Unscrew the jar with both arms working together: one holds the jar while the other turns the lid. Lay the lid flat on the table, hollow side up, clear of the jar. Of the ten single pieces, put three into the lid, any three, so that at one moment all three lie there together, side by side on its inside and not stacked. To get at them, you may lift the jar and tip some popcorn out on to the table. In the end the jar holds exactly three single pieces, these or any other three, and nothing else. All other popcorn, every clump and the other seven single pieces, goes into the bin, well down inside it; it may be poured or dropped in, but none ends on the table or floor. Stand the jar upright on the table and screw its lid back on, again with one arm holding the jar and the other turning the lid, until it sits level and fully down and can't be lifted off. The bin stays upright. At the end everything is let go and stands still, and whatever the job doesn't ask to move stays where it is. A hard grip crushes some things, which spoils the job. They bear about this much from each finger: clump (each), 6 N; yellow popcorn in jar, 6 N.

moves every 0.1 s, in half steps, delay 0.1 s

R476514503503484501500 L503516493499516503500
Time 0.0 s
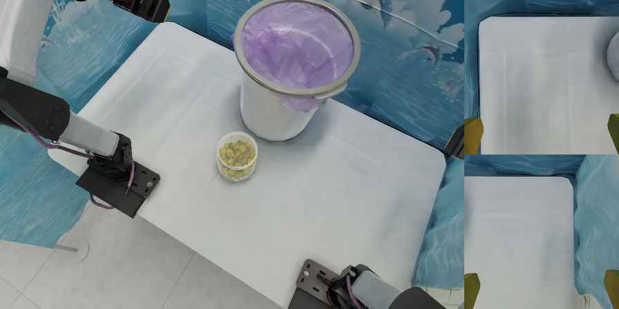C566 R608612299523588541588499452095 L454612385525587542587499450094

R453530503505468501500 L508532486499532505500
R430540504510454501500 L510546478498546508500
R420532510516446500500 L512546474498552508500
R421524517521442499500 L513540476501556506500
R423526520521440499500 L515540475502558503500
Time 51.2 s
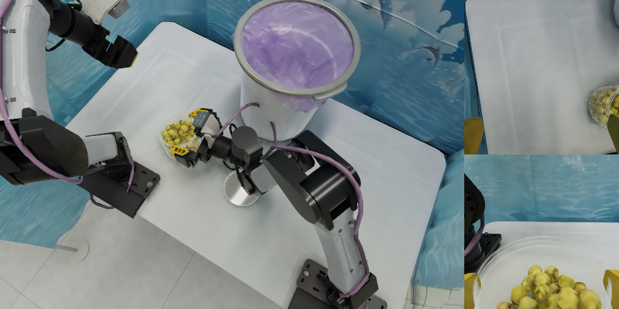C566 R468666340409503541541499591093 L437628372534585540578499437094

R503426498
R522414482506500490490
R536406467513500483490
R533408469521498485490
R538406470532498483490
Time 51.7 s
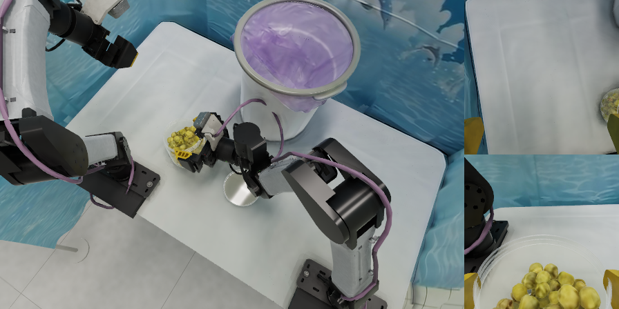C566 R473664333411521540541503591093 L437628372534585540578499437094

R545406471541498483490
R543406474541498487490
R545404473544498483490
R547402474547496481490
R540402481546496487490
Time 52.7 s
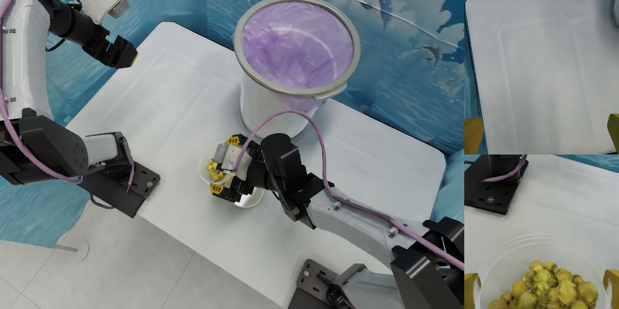C566 R494661314422550537529477593093 L437628372534585540578499437094

R555420502554496473490
R560424506553494468490
R559432516554494466490
R558438524553492464490
R559442528552492462490
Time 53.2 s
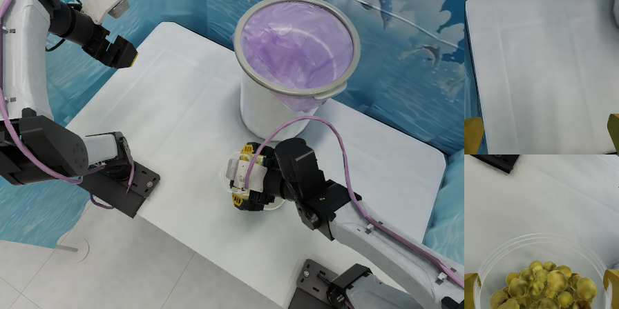C566 R507661309435564540516460590093 L437628372534585540578499437094

R561444531551494460490
R562450533550496459490
R562452533549496457490
R541464534551498456490
R519472535552496458490
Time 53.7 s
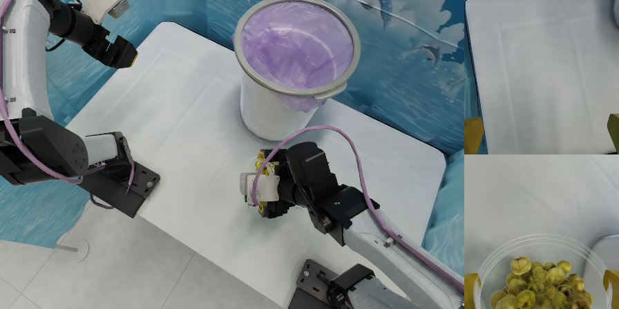C566 R520665308454576545497448585093 L437628372534585540578499437094

R495482535553496459490
R482482536550496463490
R484476544546502475490
R485472546542506480490
R483468542540506485490
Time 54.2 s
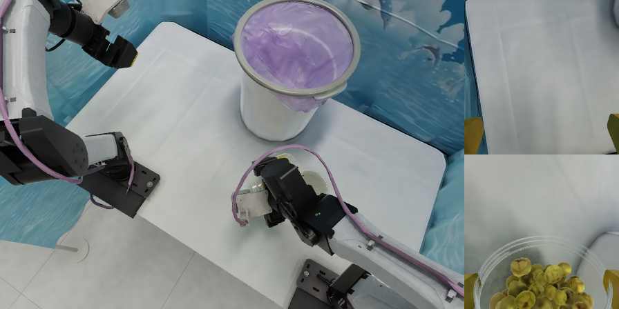C566 R520673306474581552473442577093 L437628372534585540578499437094

R476464542539504491490
R469454542538502498490
R466450541536504502490
R464454538534502498490
R462456534533502497490
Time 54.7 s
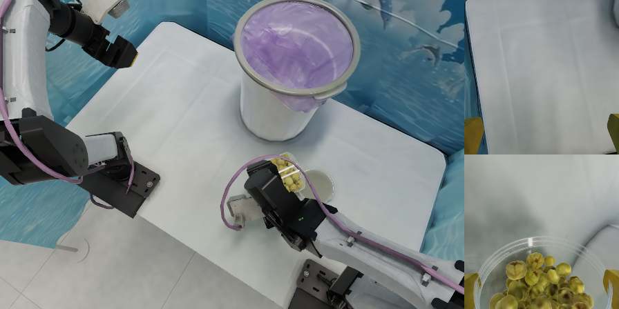C566 R520676306487579560462440571093 L437628372534585540578499437094

R463460531530500496490
R466458532526500501490
R469456530521500508490
R471454529518500515490
R467454527516500516490
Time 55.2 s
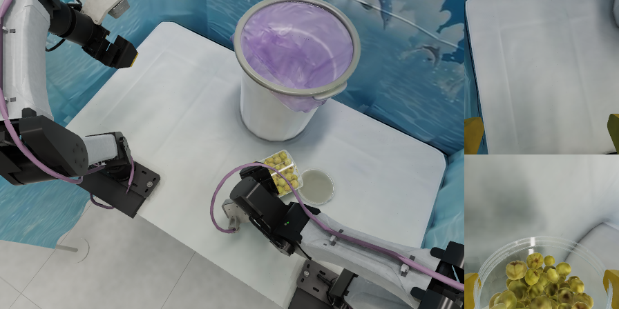C566 R519676307494576565456440567093 L437628372534585540578499437094

R469456526516500516490
R469456526516500516490
R469456526515500517490
R469456526515500517490
R469456526515500517490
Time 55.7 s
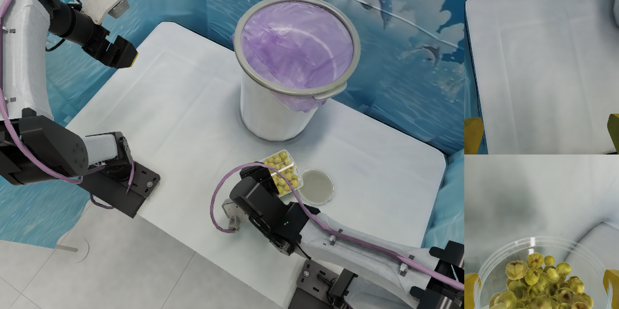C566 R519676308494576565457439567093 L437628372534585540578499437094

R472460524514500515490
R480470517513500513490
R488478512508500509490
R494486506506500506490
R499492503
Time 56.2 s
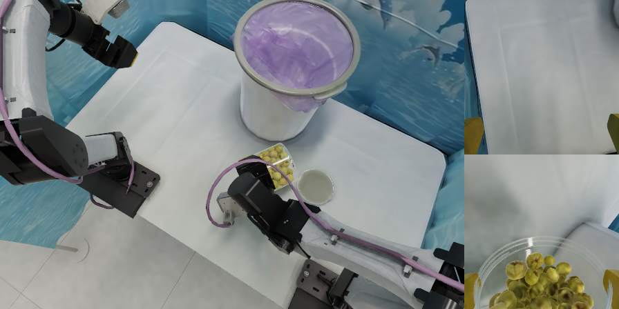C566 R515671310489571569461433563093 L437628372534585540578499437094

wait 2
R503502498
R503504498
R503504498
R503504498
R503504498
R503504498
R503504498
R502504499
R506478499497500507490
R510452501494500513490
